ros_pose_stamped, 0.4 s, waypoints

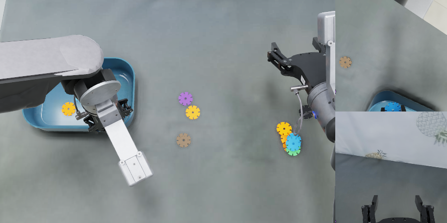R 469 -208 176, 82 14 -56, 16 -99 -1, 70. L 331 136 99, -1 3 -100, -51 86 3, 30. Camera 147 -3 864, 27 4 -96, 4 -100 -3
right_pose: {position: {x: 0.4687, y: -0.2083, z: 0.1757}, orientation: {x: -0.880, y: -0.065, z: -0.469, w: 0.043}}
right_gripper: {position: 0.0704}
left_pose: {position: {x: 0.3312, y: 0.1362, z: 0.0994}, orientation: {x: 0.262, y: -0.965, z: -0.016, w: 0.003}}
left_gripper: {position: 0.0300}

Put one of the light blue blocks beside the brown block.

left_pose: {position: {x: 0.2784, y: 0.0269, z: 0.0968}, orientation: {x: 0.316, y: -0.949, z: -0.006, w: 0.002}}
left_gripper: {position: 0.0251}
